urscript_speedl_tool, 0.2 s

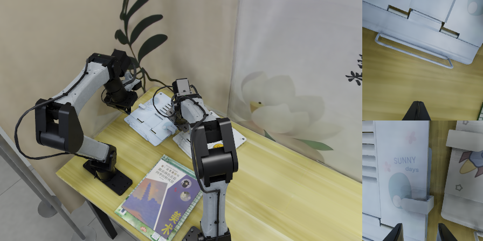R -13 803 678, -16 88 44, 69 42 -59, 25. L -197 740 679, 16 98 11, 91 -11 -40, 0. Camera 896, 0 76 65, 100 0 0

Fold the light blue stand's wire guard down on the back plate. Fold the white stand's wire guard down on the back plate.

speedl(in_tool([-0.073, 0.096, -0.031, -0.56, -0.21, 0.11]), a=5) # right
rq_move(213) # right
speedl(in_tool([-0.038, -0.022, 0.111, 0.10, -0.24, 0.59]), a=5) # left
rq_move(255) # left
